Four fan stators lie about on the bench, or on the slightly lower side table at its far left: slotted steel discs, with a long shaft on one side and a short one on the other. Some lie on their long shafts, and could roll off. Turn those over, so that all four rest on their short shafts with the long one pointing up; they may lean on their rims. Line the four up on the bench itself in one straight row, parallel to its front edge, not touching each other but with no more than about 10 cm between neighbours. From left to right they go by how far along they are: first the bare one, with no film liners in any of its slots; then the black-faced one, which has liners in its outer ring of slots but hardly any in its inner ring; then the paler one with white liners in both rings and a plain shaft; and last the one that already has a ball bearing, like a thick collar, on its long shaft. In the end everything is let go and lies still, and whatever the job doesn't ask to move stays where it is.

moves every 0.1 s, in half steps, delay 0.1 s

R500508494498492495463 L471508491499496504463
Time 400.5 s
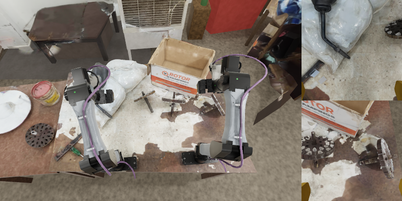C560 R571667367497587550600500505093 L434668354498589546600498509093

R503516488496486488463 L444516484496494509463
R502522484494478483481 L421522477495492513480
R502514484496480483500 L438518482497496512500
R503508482498478482500 L438518482497498514500
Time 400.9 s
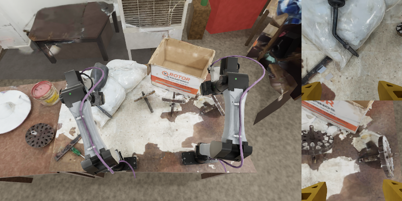C560 R571670366497589546599498511057 L426670351493589544599501515056

R504508480497476480500 L432518482497500514500
R503514477496472477500 L417522476494496515500
R503510482497476480500 L434516482495500513500
R503510482496476479500 L435522485493502512500
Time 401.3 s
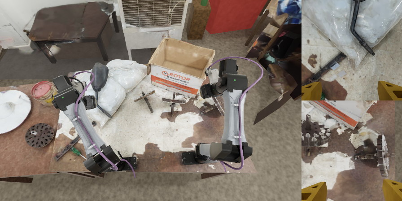C560 R571673364499590543597491522057 L413672347485589542598507520056

R505510483496474479500 L429526485491500512500
R504514480494470476500 L416530479489498511500
R504512480495476481500 L433526484491500507500
R503510482495474481500 L433526484491500507500
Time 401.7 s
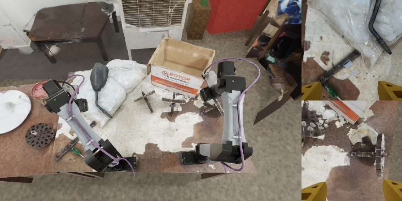C560 R572676362501592540593484533057 L402676344480590538597511523056

R503510482495474481500 L428524480490500509500
R503516482494470478500 L415528475490498509500
R502512484495476481500 L432522482491500507500
R504512484495474481500 L431520483491502507500
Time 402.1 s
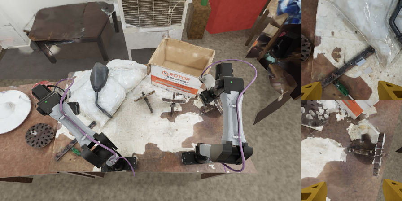C560 R572679361503593537588480543057 L392679340478591534596514525056

R505510487495474481500 L427516484493502508500
R506514485493470480500 L412516478492500510500
R504510489496474483500 L427508484494500509500
R506510491496474483500 L426506486494500509500
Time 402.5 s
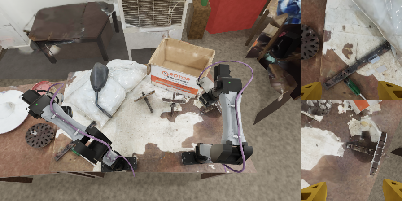C560 R573682359505594533580476555057 L380685336476593529595517526056

R506510491495472481500 L423506482494502509500
R505512493495470481500 L410510477494500509500
R504510495496474483500 L428510482493500506500
R505510498496474483500 L429512483493500506500
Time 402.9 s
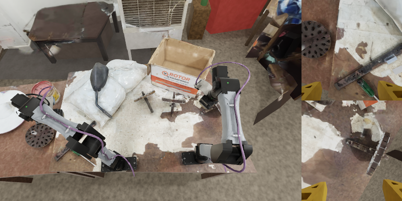C560 R573684358507595530573474563057 L370687334474593526594519527056

R507512499495472481500 L426510481493502506500
R506516500493470480500 L411512475493500506500
R504514500494474483500 L427512477494500504500
R506514502493474484500 L430516481492500503500
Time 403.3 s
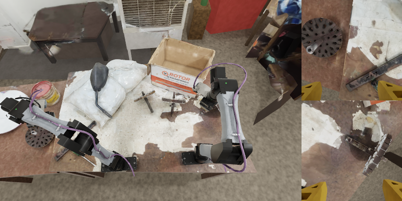C560 R574686357510596528563472572057 L359689331472593524594521528056

R507516503491472484500 L429516478493502501500
R507520505490470483500 L415516475493500501500
R507520505491474486500 L435520474492500499500
R506520507489474485500 L442526473491500496500
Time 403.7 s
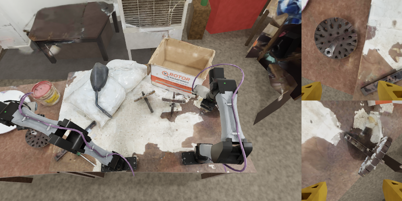C560 R574689358513596526552472581057 L344692328469593522593524529056

R506520507490472483500 L444524473491502494500
R506524507488468482500 L428524469491500494500
R507520505489474485500 L448528469492500493500
R510524508486468481500 L482528476492500488500
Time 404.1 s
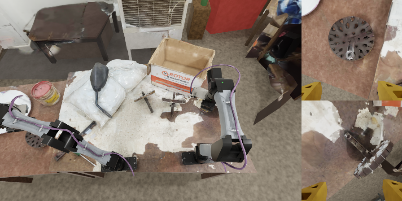C560 R575691358515596523542473587057 L333693326466592520592527529056

R510528513482462480500 L510520485492502488500
R509534514479454477500 L514508491495504491500
R511536515475452475500 L511506494496502494500
R510536517475450475500 L511506494496502494500
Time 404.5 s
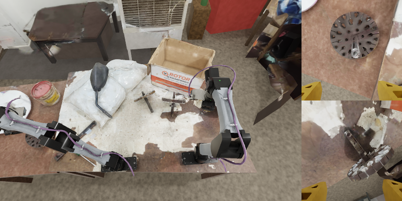C560 R576695360518596519525477594057 L331695324468593519592526528056

R512534518475450475500 L511506494496502494500
R512534518475450477500 L511506494496502494500
R513530516476454480500 L511506494496502494500
R512524513479460483500 L511506494496500494500
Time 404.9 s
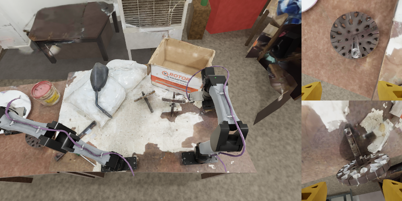C560 R578700364523596514502486599057 L331695324468593519593526528056

R509520510483466484500 L511506494497500492500
R508516507484470485500 L509506495496500494500
R508516507484472487500 L509506495498500495500
R509518506484474487500 L506506496
